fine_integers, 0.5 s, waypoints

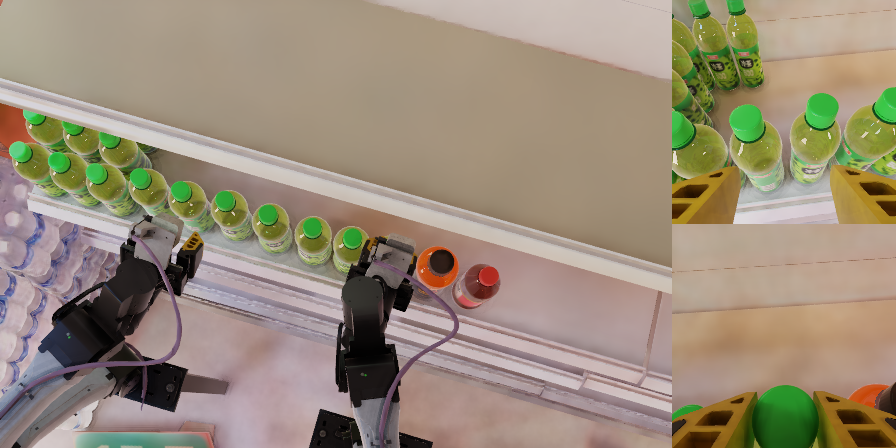R 312 -168 239, 90 -4 -44, -5 -100 -1, 30. L 239 163 249, 86 -10 -50, -11 -99 1, 50. Camera 56 -145 1495, 21 6 -98, 28 -96 0
31214,-16763,23910,26521,-794,16464,3009,23904,16293,24949,26670,-1408,15385,4987

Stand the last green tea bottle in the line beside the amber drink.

31894,-17705,22677,25862,-1620,16532,0,23876,16300,24866,26642,-1233,15496,4986
